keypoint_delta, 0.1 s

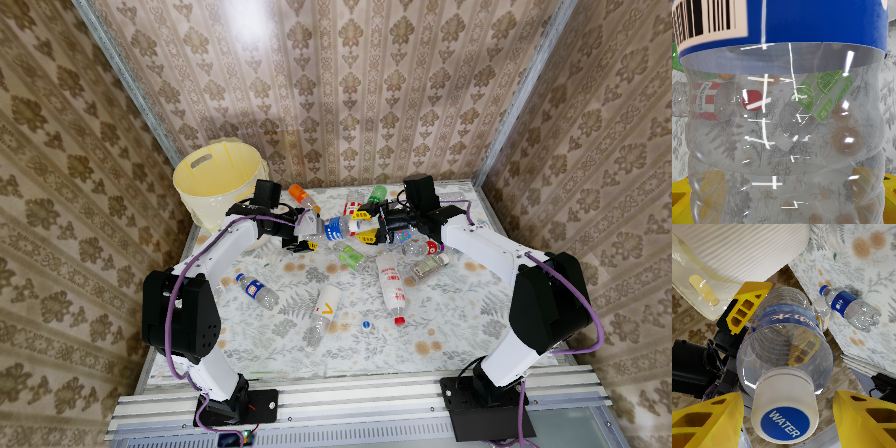R 40 577 449, -93 35 12, 24 81 -53, 46. L -85 633 469, 67 68 29, 2 37 -93, 62. Camera 823, -3 78 62, 100 3 0

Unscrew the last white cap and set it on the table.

R500499501500503499497496504 L500500500499485538501515462
